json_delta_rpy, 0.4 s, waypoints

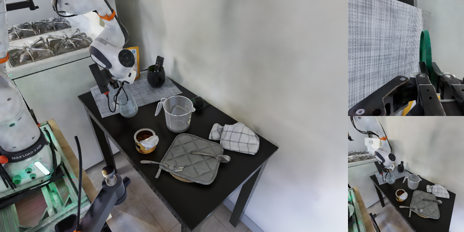R 421 301 92, 0 76 -65, 3 65 76, 5. Camera 86 -670 691, 47 59 -66, 78 -63 -1

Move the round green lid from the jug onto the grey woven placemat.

{"arm": {"position": {"x": 5.1, "y": 8.1, "z": -21.1}, "rotation": {"roll": 2.6, "pitch": -1.8, "yaw": 0.5}, "grip": 0.00}}
